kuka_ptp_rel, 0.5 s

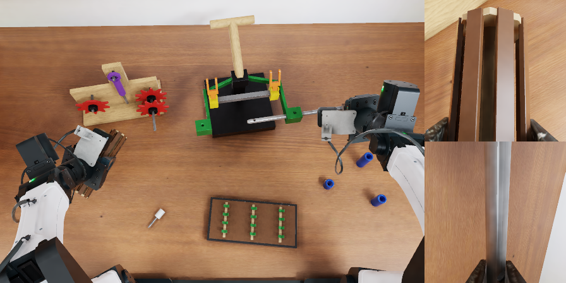R joints -8 88 53 -12 -12 -101, 409 -263 127, 69 13 -71, 71 9 70, 10. L joints 29 82 40 -20 31 50, 311 317 79, 60 -28 -75, -47 -88 -6, 43. Camera 25 41 881, 37 2 -93, 0 -100 -2

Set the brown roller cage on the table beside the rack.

R: PTP_REL {A1 0.11, A2 -0.18, A3 -0.07, A4 0.05, A5 0.11, A6 0.10}
R: GRIP(0.0)
L: PTP_REL {A1 -0.02, A2 3.78, A3 -2.72, A4 6.54, A5 -0.11, A6 -0.77}
L: GRIP(32.1)
